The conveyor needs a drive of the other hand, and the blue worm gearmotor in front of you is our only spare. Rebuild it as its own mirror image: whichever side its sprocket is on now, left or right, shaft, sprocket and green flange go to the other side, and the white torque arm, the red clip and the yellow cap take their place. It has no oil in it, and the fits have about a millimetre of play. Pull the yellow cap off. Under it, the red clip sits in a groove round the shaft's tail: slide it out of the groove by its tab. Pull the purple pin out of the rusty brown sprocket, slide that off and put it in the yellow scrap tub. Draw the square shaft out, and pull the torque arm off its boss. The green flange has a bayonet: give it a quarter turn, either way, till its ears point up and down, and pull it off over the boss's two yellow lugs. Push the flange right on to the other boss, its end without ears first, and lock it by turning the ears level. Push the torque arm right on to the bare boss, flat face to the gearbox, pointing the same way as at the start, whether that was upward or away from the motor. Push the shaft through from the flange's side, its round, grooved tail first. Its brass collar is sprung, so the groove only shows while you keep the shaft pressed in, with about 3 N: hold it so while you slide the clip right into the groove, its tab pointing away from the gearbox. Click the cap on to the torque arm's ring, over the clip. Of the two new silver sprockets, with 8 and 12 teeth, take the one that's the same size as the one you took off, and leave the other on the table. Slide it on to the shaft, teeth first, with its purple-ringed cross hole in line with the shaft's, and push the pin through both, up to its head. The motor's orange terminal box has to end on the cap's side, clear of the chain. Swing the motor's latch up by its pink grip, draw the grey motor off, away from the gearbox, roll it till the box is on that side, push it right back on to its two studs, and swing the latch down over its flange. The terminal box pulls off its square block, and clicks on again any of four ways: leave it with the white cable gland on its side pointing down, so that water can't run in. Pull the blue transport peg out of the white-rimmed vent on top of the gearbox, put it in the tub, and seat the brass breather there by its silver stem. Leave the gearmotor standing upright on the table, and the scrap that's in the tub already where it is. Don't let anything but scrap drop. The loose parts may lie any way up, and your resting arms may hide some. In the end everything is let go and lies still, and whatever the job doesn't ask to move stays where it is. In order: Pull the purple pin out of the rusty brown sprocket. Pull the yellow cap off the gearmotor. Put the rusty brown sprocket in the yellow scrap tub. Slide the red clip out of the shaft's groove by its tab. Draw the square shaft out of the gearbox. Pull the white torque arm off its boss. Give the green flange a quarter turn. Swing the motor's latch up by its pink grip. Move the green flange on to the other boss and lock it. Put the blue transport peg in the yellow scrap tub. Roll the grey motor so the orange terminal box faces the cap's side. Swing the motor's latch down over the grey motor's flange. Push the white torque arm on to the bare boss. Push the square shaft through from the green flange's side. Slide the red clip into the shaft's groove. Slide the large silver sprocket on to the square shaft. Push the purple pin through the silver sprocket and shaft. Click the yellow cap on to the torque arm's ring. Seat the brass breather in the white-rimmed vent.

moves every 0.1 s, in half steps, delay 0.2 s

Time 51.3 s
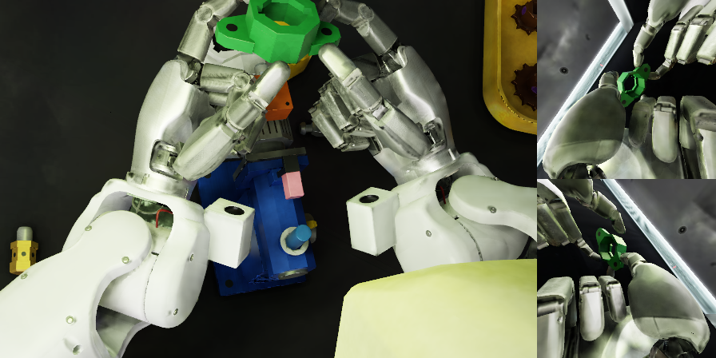C568 R545644325412454514507459409024e654637265 L535644323569434530491534594071e458670224

hold
hold
L500500500500500500460
L500500500500500500460
L500500500500500500460
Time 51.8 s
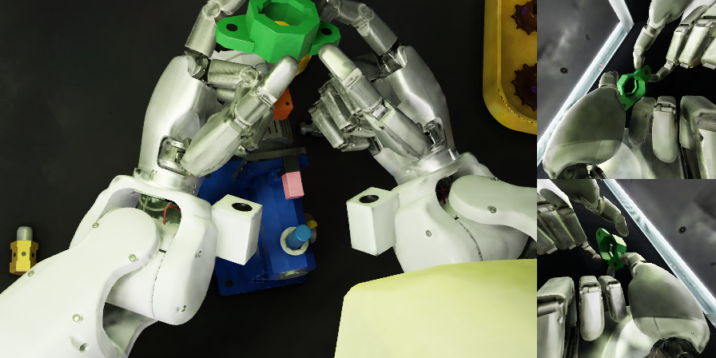C568 R545644325412454514507459409024e654637265 L535643323569434530492534594061e459670225

L500500500500500500460
L500500500500500500460
L500500500498500500490
L500500500496500500490
hold
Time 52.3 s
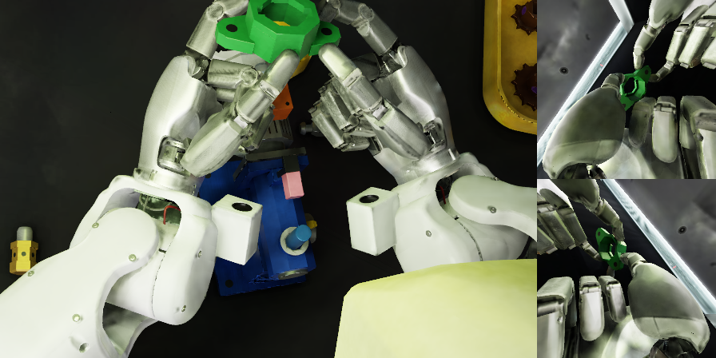C568 R545644325412454514507459409024e654637265 L535643323569434530491534594049e459670225

Le509506493
Le509506493
hold
hold
hold
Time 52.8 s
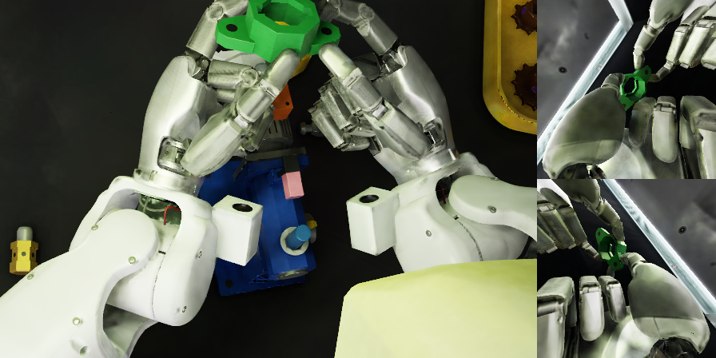C568 R545644325412454514507459409024e654637265 L535643323569435531491535593049e460671224

hold
R500500500500498500520
R500500500500498500520
R500498500500500500512
hold
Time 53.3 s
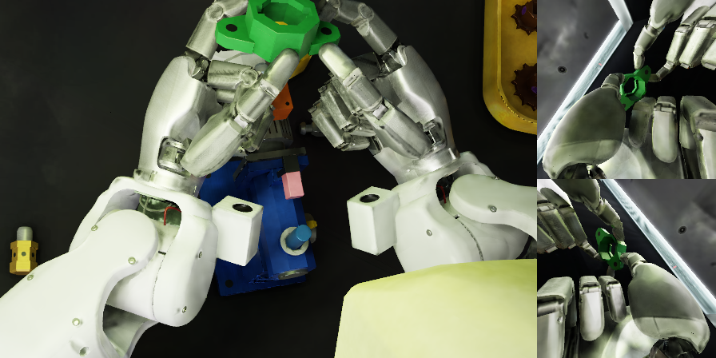C568 R545644325412454513508459409030e654637265 L535643323569435531492536593049e460671224

hold
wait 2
R520510497
R538520495
R545528487502498496500
R547532481507496492500 Le515512489
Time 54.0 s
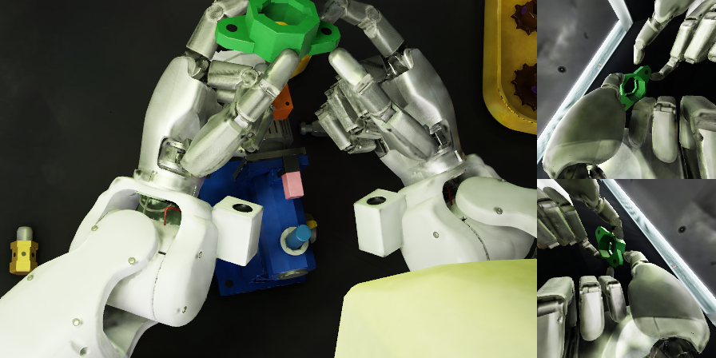C568 R548645324412454513508459409037e656637263 L535643323569435531492536593049e460671224

R528532476520484473500e528494466 L496510496499502508490e503504482
R506530470531472456500e524480478 L493522491499502516490
R500532468533470452500 L487538483502502532490
R498532466533470452500 L482550477503502542490
R496532466533470452500 L474568472503502550490
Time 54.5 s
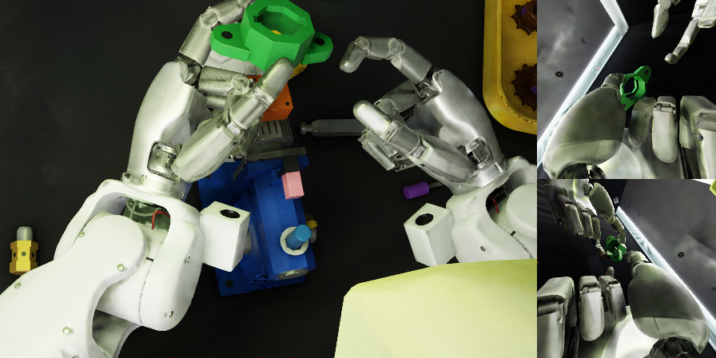C568 R555653318403477492514473405037e663634256 L534646322575442530489534593049e457669221

R496530466535470452500 L472580468502504558490
R496530466535470452500 L470584464500504562490
R494530466535470452500 L471588462500504562490
R494530466535470452500e500480506 L475592462502506562490
R494530466533470452500e497480510 L479592460502506562490
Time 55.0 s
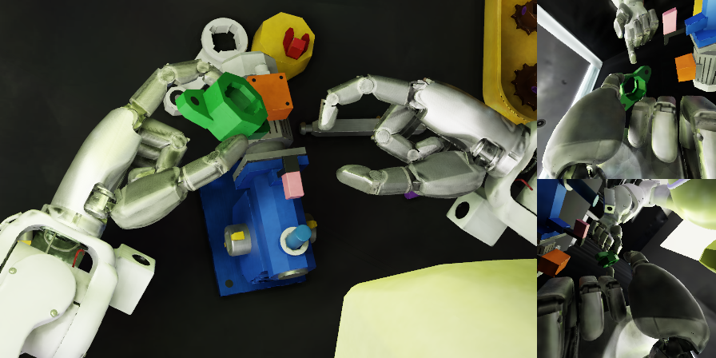C568 R553663307411530465535494406037e665625257 L528666313596487526477524595049e442654217

R494530466533470452500 L485594461502506562490
R495530464535468452500 L489594461502508562490
R494528470533470454500 L497590462502508560490
R496528476531474458500 L504586464502506556490
R495536482518484477500 L512570471503506548490
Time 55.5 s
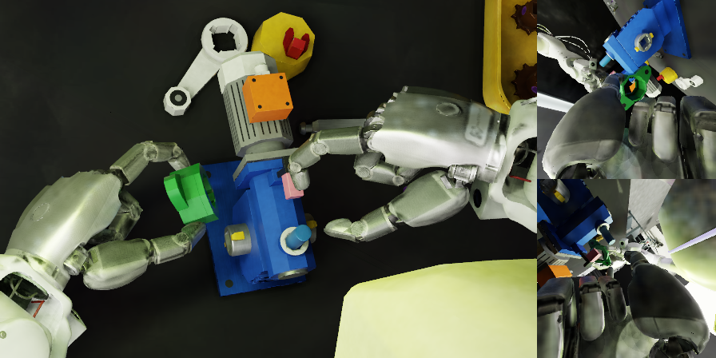C568 R552672298448576462560501420037e663618261 L525692301588543519475507597049e435644216

R495544488504496494500 L515556479501506540490
R498546494 L525532492500502522490
R498542498 L532512502502500506490
R498522498 L520502505e509514513
R498506498 L506500504e501500508
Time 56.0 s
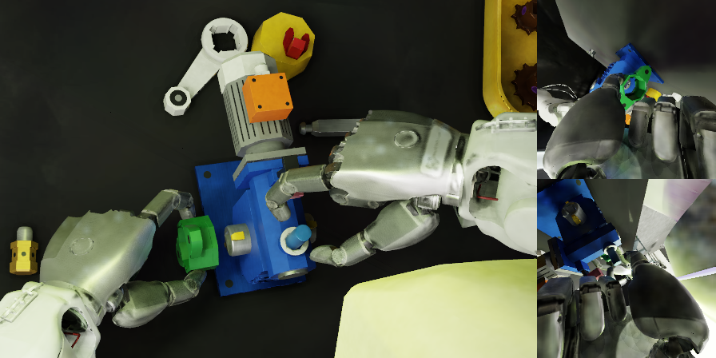C568 R551683294464587467567499426037e660618265 L530707295569571516479498598049e437647218

L500498504
L500500504
L500500504
hold
hold
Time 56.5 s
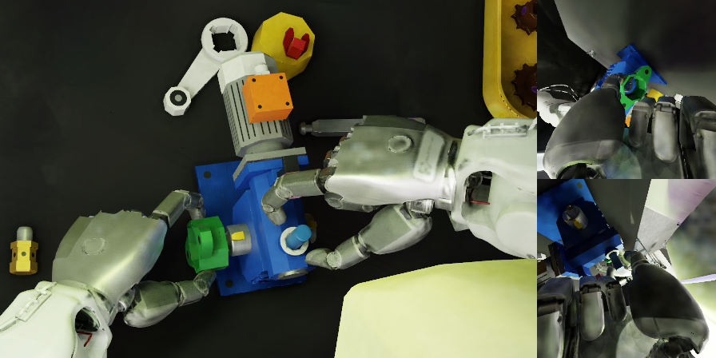C568 R551684294464587467567499426037e659619266 L531707295569571516479498598049e437648219

hold
hold
R500498500500500500461 L504498500498502502490
R500498500500500500461 L508498501496504502490
R500498500504502502492 L512498501
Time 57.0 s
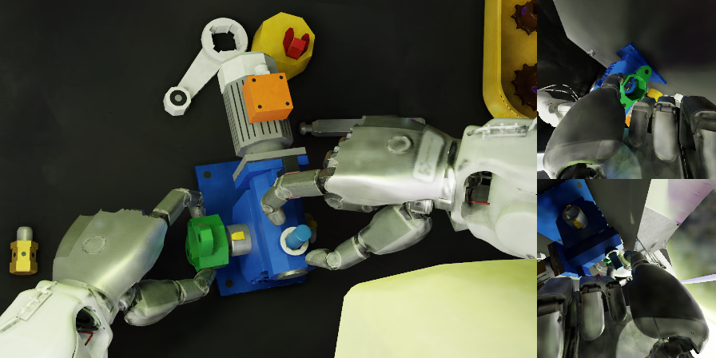C568 R551684294464587466567500426024e659619266 L532707295568571516479498598049e438649219

R500498500506506504493 L516500503
R500500502502506502493 L518500503
R500500502500502502493 L518500503
R500484502 L518500503
R500468500 L520500503
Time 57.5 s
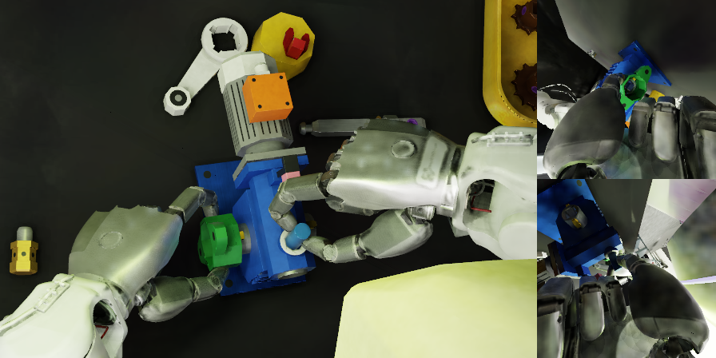C568 R551684294462587469566502425011e660619265 L535707296568572514481499598049e439651221

R500464500 L512500503
R500466502
R500480500
R502496500
hold
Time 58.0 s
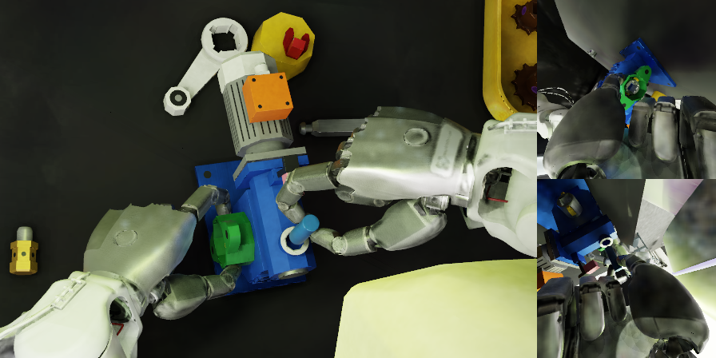C568 R551677294461587469566502425011e661617263 L538707297568572514481499598049e441653222

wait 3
R515496509500506500493 L500500500490502497490
R533492518498510500493 L500500500478502494490
R556492534498518500493 L498500500466500492490
R573490547498524500493 L498500500457500491490
R588496558498528500493 L498498500453500491490
